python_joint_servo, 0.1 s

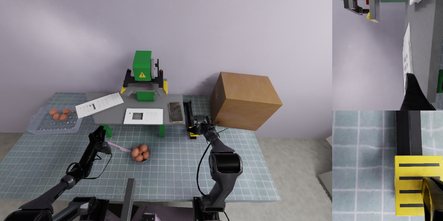R joints 0 98 -61 7 26 -6, 416 -288 86, 47 1 -88, 2 -100 -1, 0. L joints -2 64 -16 12 -48 86, 334 268 213, 99 -15 2, 2 1 -100, 33. Camera -69 -65 893, 63 -2 -78, 0 -100 3
right.servo_j([0.002, 1.718, -1.070, 0.117, 0.461, -0.096])
right.gripper.move(0.000)
left.servo_j([-0.035, 1.122, -0.288, 0.214, -0.832, 1.495])
left.gripper.move(0.033)

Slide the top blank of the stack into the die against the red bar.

left.servo_j([0.390, 1.201, -0.339, 0.585, -0.933, 1.233])
left.gripper.move(0.034)
